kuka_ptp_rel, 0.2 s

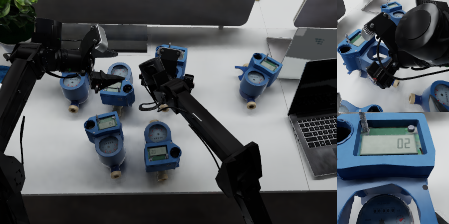R joints 37 140 132 -38 34 32, 562 -17 126, 77 -12 -63, -16 -99 -1, 87. L joints -4 115 117 -51 57 46, 483 129 263, 28 -86 -42, -94 -33 5, 87. Camera -1 0 871, 50 -2 -87, 3 -100 4

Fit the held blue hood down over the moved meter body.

R: PTP_REL {A1 -0.07, A2 0.49, A3 -0.40, A4 0.61, A5 -0.05, A6 0.10}
R: GRIP(66.1)
L: GRIP(87.7)
